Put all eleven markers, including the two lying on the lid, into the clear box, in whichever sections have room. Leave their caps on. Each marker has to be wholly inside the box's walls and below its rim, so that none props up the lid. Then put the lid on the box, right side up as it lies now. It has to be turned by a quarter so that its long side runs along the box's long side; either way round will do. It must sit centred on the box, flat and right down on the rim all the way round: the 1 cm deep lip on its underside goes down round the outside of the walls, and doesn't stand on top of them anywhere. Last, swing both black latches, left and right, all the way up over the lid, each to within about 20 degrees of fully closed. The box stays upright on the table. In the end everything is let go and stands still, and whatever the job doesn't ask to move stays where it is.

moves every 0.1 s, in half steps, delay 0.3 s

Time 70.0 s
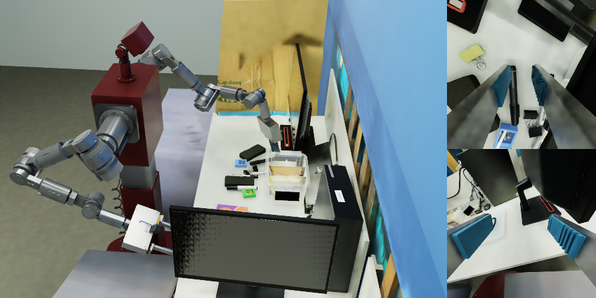C534 R464790532593536490478532408074e336737558 L562818704527596493534483408029e486754736

hold
hold
L500510500500496500500
L498518502500492498500
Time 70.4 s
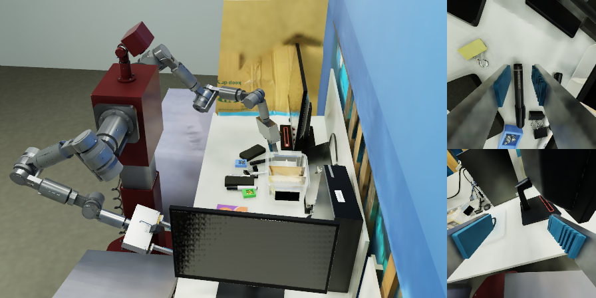C534 R464790532593536490478532408074e336737558 L562819705526596492534483407029e484756738

L498520504502492498500
L498514502
L500512502
L500514500
L500514500
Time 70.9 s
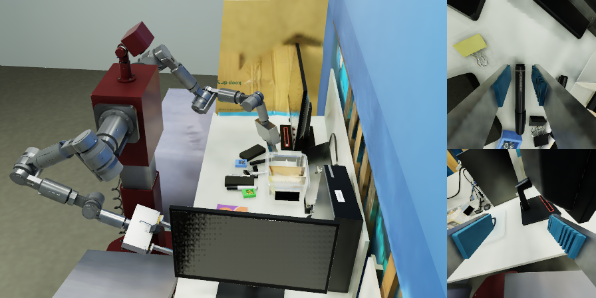C534 R464790532593536490478532408074e336737558 L561822705528596494538483409029e483758737

L500512500
L500512500
L500510500
L500510500
